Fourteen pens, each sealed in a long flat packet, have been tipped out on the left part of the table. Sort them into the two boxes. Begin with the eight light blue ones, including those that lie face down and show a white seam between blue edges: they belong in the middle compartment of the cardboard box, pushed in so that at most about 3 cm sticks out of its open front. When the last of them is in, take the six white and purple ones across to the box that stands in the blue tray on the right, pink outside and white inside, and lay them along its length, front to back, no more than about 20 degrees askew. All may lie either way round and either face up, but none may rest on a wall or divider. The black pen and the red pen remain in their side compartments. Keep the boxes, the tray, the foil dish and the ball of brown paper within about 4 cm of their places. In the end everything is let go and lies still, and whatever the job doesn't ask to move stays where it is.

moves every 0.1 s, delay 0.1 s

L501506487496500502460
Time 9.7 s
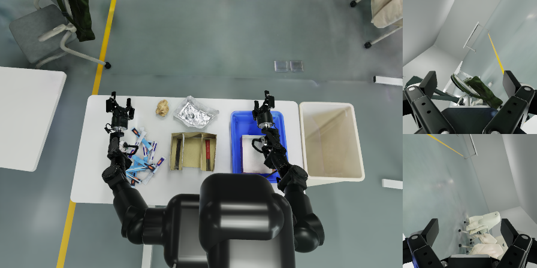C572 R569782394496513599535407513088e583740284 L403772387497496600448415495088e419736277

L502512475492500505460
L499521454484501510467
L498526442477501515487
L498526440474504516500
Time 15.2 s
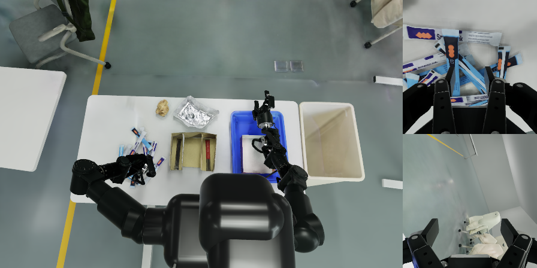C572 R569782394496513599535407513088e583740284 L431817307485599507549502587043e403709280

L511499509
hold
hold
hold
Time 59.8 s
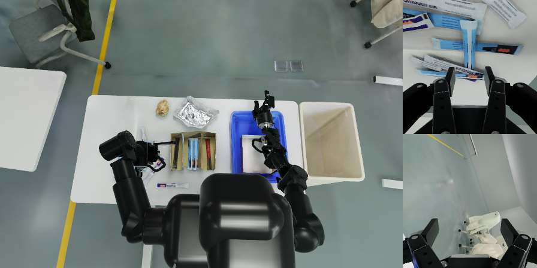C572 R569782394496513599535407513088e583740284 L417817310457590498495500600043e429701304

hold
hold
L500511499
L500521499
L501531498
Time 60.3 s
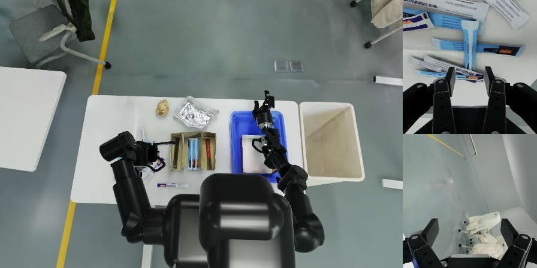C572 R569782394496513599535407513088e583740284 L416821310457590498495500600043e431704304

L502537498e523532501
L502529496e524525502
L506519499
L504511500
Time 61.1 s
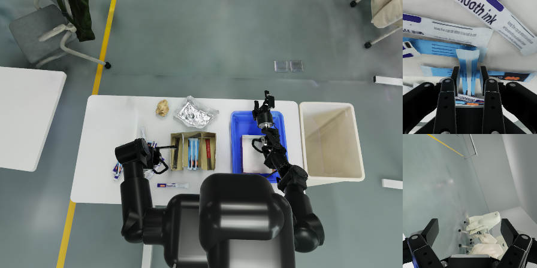C572 R569782394496513599535407513088e583740284 L416834309456590497495501600020e438715303

L505500502501501499481
L503500502500501500481
L501501500500500500481
hold
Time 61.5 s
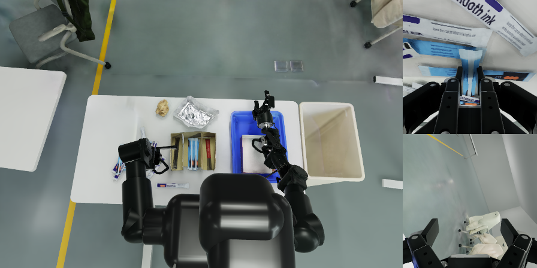C572 R569782394496513599535407513088e583740284 L417834310456590498496500600020e440715304

hold
L502493499500500496490
L503487499500500492490
L503480503501500488490
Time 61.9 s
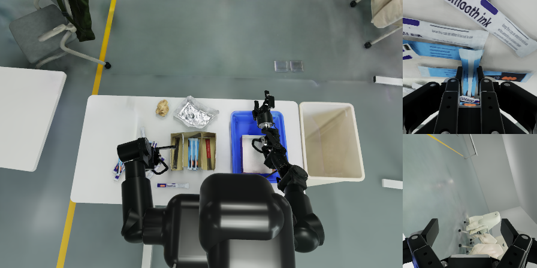C572 R569782394496513599535407513088e583740284 L419832309463593497496501600020e437711304

L503477505502499484490
L505477504502499484490
L507479503501499486490
L514483503501499492490
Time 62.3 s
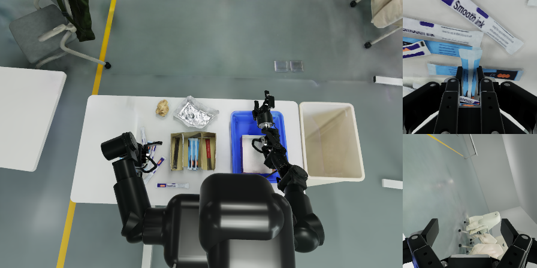C572 R569782394496513599535407513088e583740284 L423824309485599498497501600020e430700304

L516485504501499497490
L514483503500499502490
L506478503500499506490
L505477504500501514490
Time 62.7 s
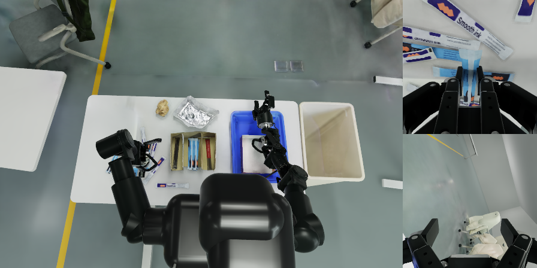C572 R569782394496513599535407513088e583740284 L427817309483599497495502600020e431694305

L504478504500501522490
L507482503500502518490
L506485502500502513490e541496509
L503492502500501507490e530496505
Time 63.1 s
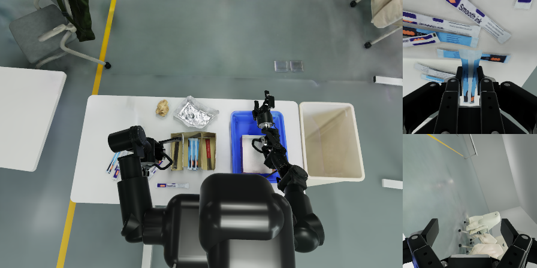C572 R569782394496513599535407513088e583740284 L427809309458591496493501600020e441691308

L505497505500503502490
L501499502
L499499502
L499499502
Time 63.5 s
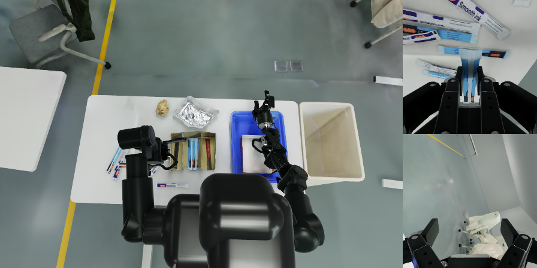C572 R569782394496513599535407513088e583740284 L429809310457590497496501600020e446691309

L499500501
L499500501
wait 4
L512500502499506498490
L525500504498512495490
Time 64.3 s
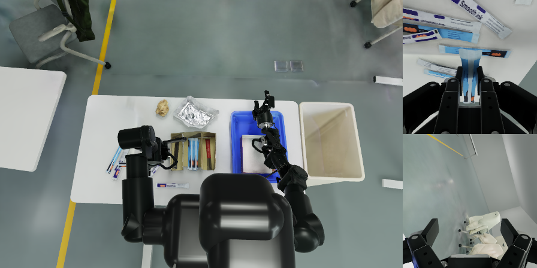C572 R569782394496513599535407513088e583740284 L430809310457590498499501600020e448690309

L538499505497521491490
L543498507497527489490e524488500
L542498506498529490490e521489499
L538498507499531491490
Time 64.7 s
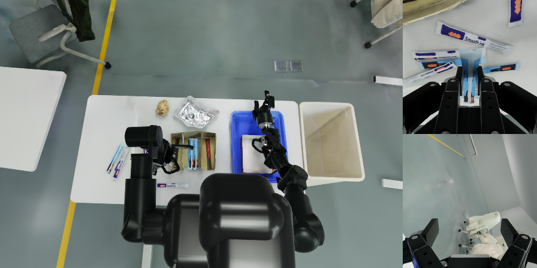C572 R569782394496513599535407513088e583740284 L446808312472596508534503594020e454687309

L537499505500531491490
L534498505502531492490
L534499504503531493490e501500500
L533499504504531494490e497502500
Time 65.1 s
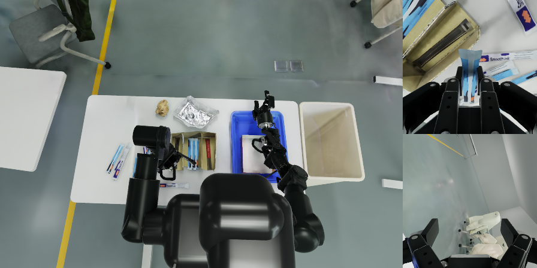C572 R569782394496513599535407513088e583740284 L462808314490598519573494568020e460685308

L533499504506530494490
L535499504507530495490
L540499504508530496490
L544499505510531497490e512509499
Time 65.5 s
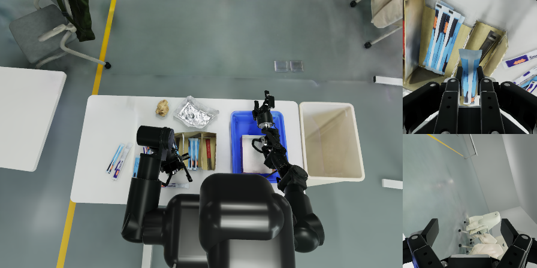C572 R569782394496513599535407513088e583740284 L476807316508595530594483530020e463688308

L545514505508523498490e509524500
L544530505505514499490
L527539500502507499490
L508542496
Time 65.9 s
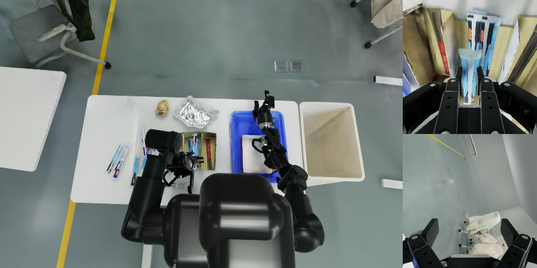C572 R569782394496513599535407513088e583740284 L492816319518592535598479503020e466698308

L498533495
L500522494
L501510497500500500514e486514498
L501504498500500500510e485509500
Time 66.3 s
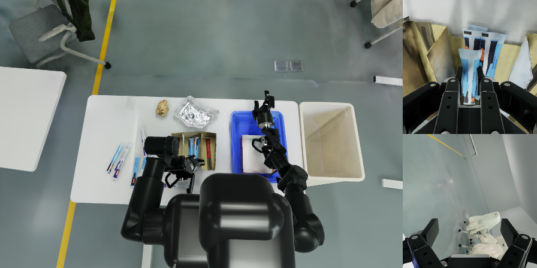C572 R569782394496513599535407513088e583740284 L493826317518592535598480502021e462709307

L497501501500498500508
hold
hold
hold
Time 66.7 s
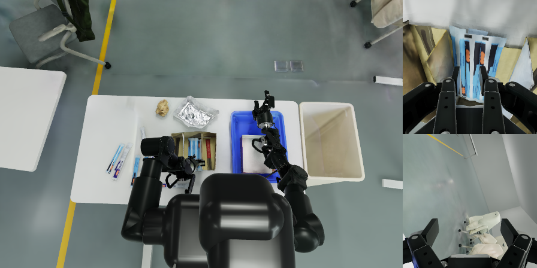C572 R569782394496513599535407513088e583740284 L492826317518592535598480503029e460710307

hold
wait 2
L500486500
L500473500
L487458499500501501514
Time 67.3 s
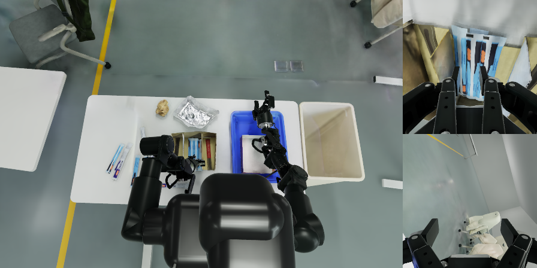C572 R569782394496513599535407513088e583740284 L492821316518592534598479504029e457705308

L474450496499501502514e468454504
L453467493499502504509e457466500
L437487489498501504500
L431498483496500505500
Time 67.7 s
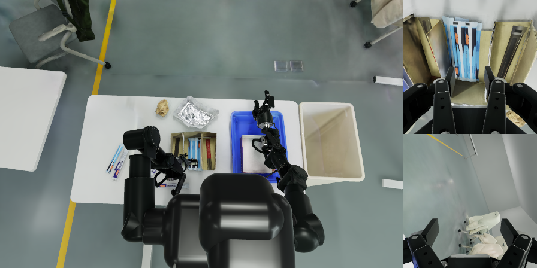C572 R569782394496513599535407513088e583740284 L475809312515594531599484501043e446693308

L435498483495501505500
L435499483495502506500
L435499483496502506500
L436503482496502505500e468495488
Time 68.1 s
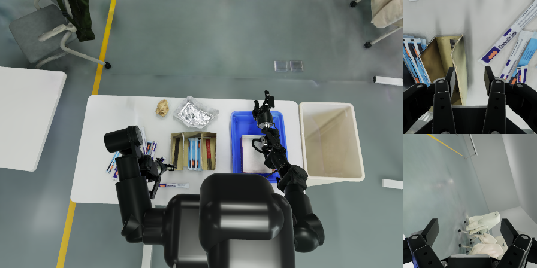C572 R569782394496513599535407513088e583740284 L448809305508597525600492498043e434689305

L436506482495502505500e468500486
L434513482496501505500
L436518483497501505500
L449517483496501504500
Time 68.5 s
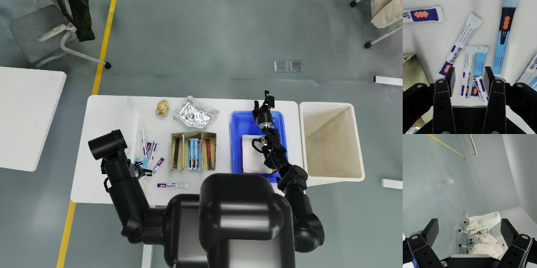C572 R569782394496513599535407513088e583740284 L422813298503598519600499494043e424691301

L463513486497501502500
L481507493e488507492
L492503495e493502495
hold
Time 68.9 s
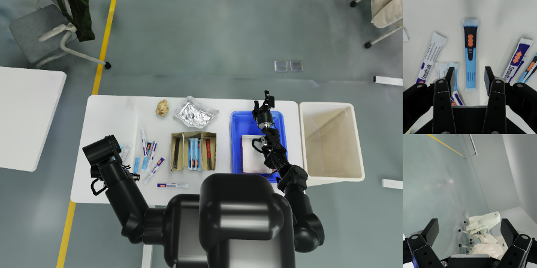C572 R569782394496513599535407513088e583740284 L413817295501599517600500493043e419695299

hold
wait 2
L499511500
L499522500
L500533496
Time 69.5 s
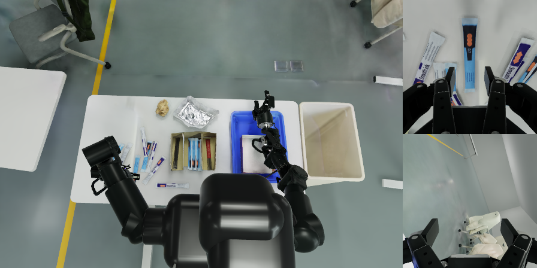C572 R569782394496513599535407513088e583740284 L412821296501598518600500493043e419699298

L501539495
L501532494
L501522493
L501513496
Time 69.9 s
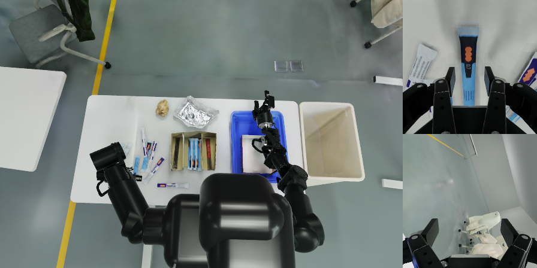C572 R569782394496513599535407513088e583740284 L412833295501598517600500493043e419710297

L502509498
L502504499500500500460
L502502499500500500460
L501501500500500500471
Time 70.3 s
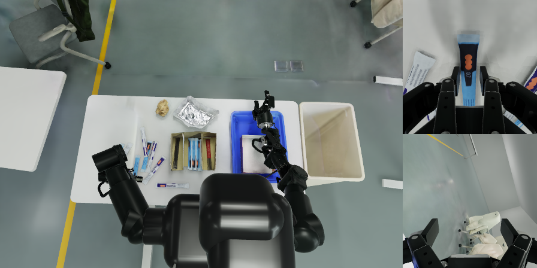C572 R569782394496513599535407513088e583740284 L412835295500599517600501493020e420712296

L502501499500500500482
L502501499500500500482
L502501500500500500482
hold
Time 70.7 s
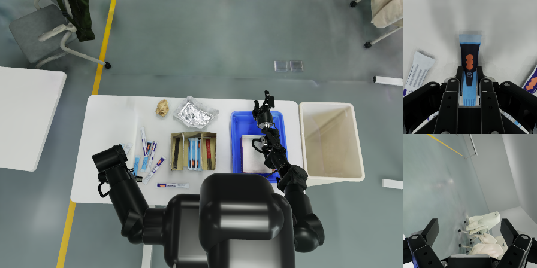C572 R569782394496513599535407513088e583740284 L412835295500598517600501493020e420710296

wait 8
L502490499
L502479499
L499457502
L499442505
L500445509
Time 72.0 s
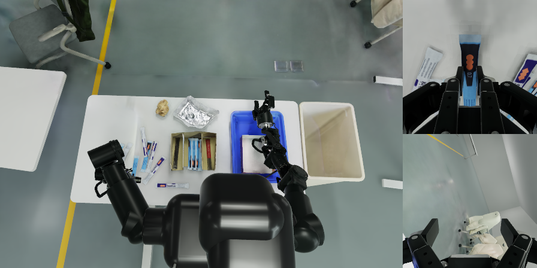C572 R569782394496513599535407513088e583740284 L412820292500599515600501493020e419700298

L501454510
L501475507e495472494
L502491505e495489495
L500498501
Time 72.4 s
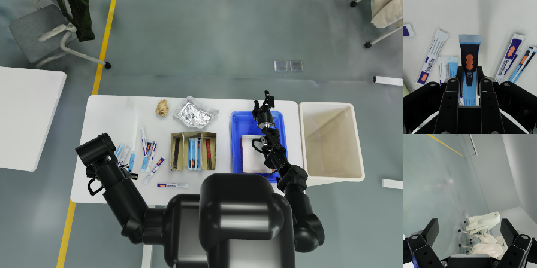C572 R569782394496513599535407513088e583740284 L413809295500598517600501493020e418686297

hold
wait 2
L514499505
L528499510499499499490
L551499518498499498490
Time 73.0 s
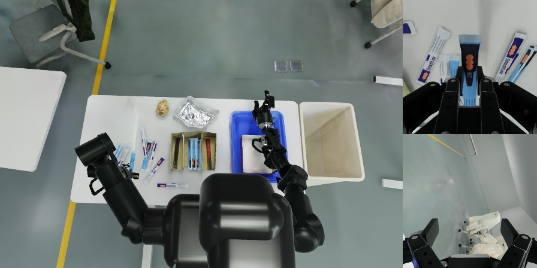C572 R569782394496513599535407513088e583740284 L418808296501599517600500495020e420685298

L563499522498499499490
L571498524498500498490
L568499522497499499490
L568499523497499499490
